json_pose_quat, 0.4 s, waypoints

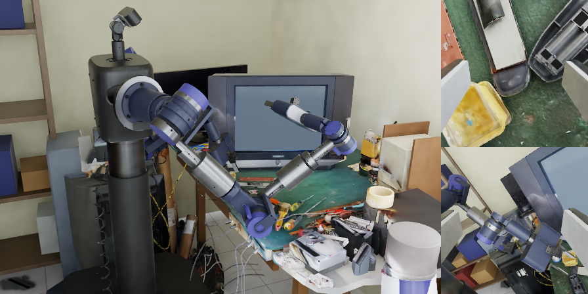R 440 -241 438, -11 99 -2, 85 8 -52, 70. L 416 68 63, 41 -9 -91, -69 -69 -24, 62. Camera -344 -1654 876, 35 87 -34, 93 -38 0
{"right": {"position": [0.440, -0.241, 0.438], "rotation": [0.626, -0.603, -0.384, -0.311], "gripper": 0.070}, "left": {"position": [0.416, 0.068, 0.063], "rotation": [0.043, -0.894, 0.394, -0.208], "gripper": 0.062}}

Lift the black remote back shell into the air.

{"left": {"position": [0.432, 0.034, 0.057], "rotation": [0.049, -0.823, 0.557, -0.101]}}
